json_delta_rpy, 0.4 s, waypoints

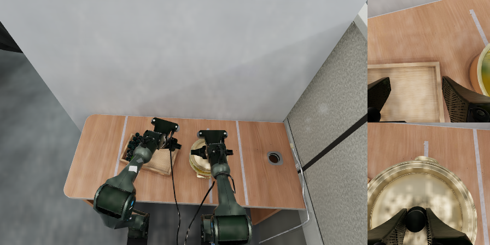R 282 -133 135, 42 2 -91, 5 -100 0, 22. L 323 62 133, 44 -12 -89, -26 -96 0, 67. Camera -151 -34 1033, 54 2 -84, 5 -100 1

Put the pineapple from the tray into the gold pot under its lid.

{"right": {"position": {"x": 0.5, "y": 7.4, "z": -47.8}, "rotation": {"roll": -0.2, "pitch": 0.5, "yaw": 1.9}, "grip": 0.00}, "left": {"position": {"x": 1.1, "y": -0.6, "z": 5.9}, "rotation": {"roll": -0.3, "pitch": -1.1, "yaw": 0.0}}}
